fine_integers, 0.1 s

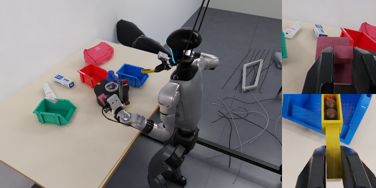R 253 -226 95, 72 39 -57, 52 -85 8, 12. L 303 192 155, 95 -29 12, -31 -92 23, 16. Camera -285 827 881, 40 -66 -64, -85 -52 0
25282,-22600,9544,-25157,-7730,-13549,1183,30285,19228,15510,18578,-514,20237,1625

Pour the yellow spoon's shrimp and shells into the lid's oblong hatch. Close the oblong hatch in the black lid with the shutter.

27400,-20028,10696,-24283,-9331,-12397,0,29097,17458,19237,18552,-560,19076,0
